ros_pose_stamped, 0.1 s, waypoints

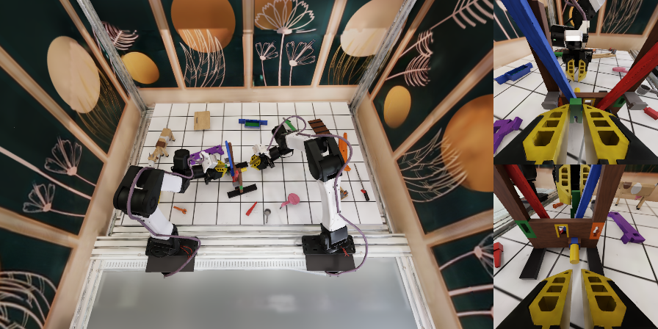R 343 -17 53, -26 87 -42, 95 30 2, 10. L 303 107 100, 31 -92 -26, -95 -32 0, 13. Camera -182 3 951, 51 1 -86, -1 -100 -1
right_pose: {position: {x: 0.3433, y: -0.0168, z: 0.0527}, orientation: {x: -0.494, y: -0.681, z: -0.326, w: 0.430}}
right_gripper: {position: 0.0096}
left_pose: {position: {x: 0.3028, y: 0.1074, z: 0.0999}, orientation: {x: 0.644, y: -0.464, z: 0.493, w: 0.355}}
left_gripper: {position: 0.0133}

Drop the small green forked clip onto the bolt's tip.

right_pose: {position: {x: 0.3385, y: -0.0075, z: 0.0404}, orientation: {x: -0.496, y: -0.679, z: -0.320, w: 0.436}}
right_gripper: {position: 0.0090}
left_pose: {position: {x: 0.3037, y: 0.1011, z: 0.0968}, orientation: {x: 0.638, y: -0.469, z: 0.501, w: 0.349}}
left_gripper: {position: 0.0000}
